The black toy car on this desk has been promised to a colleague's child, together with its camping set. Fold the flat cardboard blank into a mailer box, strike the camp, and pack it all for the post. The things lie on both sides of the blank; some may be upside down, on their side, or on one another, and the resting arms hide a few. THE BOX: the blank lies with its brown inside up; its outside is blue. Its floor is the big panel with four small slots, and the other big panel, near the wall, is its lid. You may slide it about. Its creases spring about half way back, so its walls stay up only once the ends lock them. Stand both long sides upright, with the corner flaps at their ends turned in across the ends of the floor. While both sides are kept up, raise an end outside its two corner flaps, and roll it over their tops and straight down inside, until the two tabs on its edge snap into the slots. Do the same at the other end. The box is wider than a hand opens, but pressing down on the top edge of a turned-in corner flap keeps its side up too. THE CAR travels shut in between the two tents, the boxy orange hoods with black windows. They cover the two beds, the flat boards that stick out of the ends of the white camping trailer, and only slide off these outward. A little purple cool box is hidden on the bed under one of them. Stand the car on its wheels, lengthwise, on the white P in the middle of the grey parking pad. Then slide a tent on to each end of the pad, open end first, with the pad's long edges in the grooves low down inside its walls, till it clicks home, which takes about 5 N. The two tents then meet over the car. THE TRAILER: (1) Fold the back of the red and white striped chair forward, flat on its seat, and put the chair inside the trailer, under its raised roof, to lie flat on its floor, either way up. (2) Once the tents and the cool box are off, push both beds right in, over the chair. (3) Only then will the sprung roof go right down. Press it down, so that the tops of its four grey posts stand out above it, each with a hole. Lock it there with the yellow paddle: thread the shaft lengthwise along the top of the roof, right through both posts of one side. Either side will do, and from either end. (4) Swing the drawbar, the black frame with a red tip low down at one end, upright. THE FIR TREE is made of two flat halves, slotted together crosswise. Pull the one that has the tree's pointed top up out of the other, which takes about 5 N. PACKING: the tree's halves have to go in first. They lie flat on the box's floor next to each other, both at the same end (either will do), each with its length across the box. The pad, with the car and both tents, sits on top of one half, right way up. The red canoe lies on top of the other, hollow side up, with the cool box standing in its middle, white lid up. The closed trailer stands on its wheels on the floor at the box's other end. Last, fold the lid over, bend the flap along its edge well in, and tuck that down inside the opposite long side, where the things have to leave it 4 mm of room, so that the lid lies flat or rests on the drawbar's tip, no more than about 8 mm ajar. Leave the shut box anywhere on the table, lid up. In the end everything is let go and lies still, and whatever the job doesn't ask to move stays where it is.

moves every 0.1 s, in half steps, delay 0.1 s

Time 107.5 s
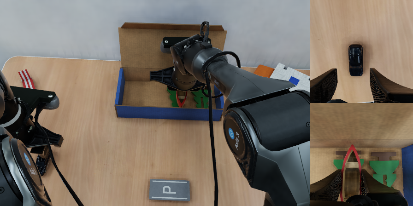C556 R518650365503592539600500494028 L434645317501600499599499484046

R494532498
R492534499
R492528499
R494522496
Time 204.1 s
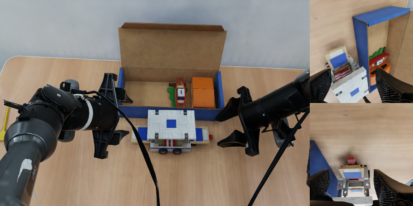C556 R538647330441581502494498400063 L483633333545580540508452587063

L489564489422500469500
L501586486434502474500
L509564485459504483500
L509528487479502489500
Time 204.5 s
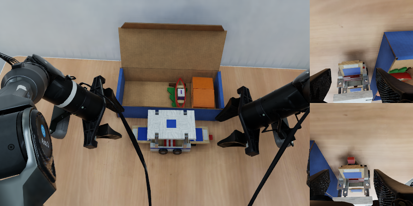C556 R538647330441581502494498400063 L479643334556582508501490599063

L507500491492502495500
L508492493496502494500
L507494491496502494500
L509494491496504494500
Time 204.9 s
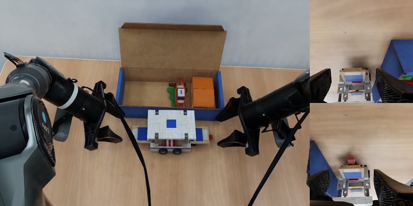C556 R538647330441581502494498400063 L479648333558581501501497600063

L508496493
L506496498
hold
hold
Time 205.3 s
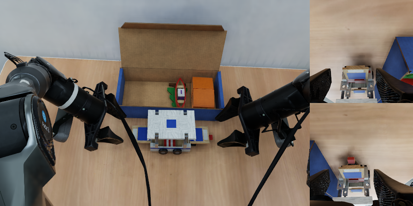C556 R538647330441581502494498400063 L480647332559580499503499600063

hold
hold
R492518503500496500465 L508516501502498500466
R486534507502494498465 L516534503502498500466
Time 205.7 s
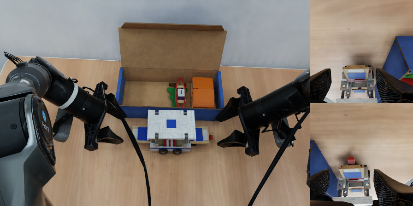C556 R538647330441581502494498400056 L480647332560580499503499600056

R478540507502494498472 L524540502502498500472
R472540508502496500489 L532538498500500502489
R460528503 L540522497
R450518501 L548512497
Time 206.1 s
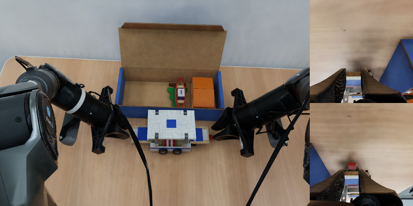C556 R536651331442582501498499400021 L483652332560580500502499600022

R448510502 L550506499
R452508501 L546506497
R458508501 L538506495500496500500
R464508502 L530506496
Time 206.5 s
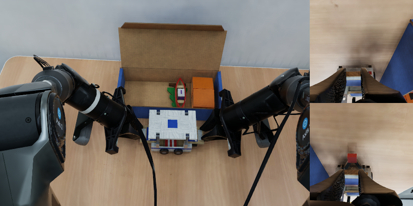C556 R530652331442581500500500400021 L490652332560580499504499600022

R468508502 L526506496
R472508502 L524506496
R474508502 L522506497
R476508502 L520506497
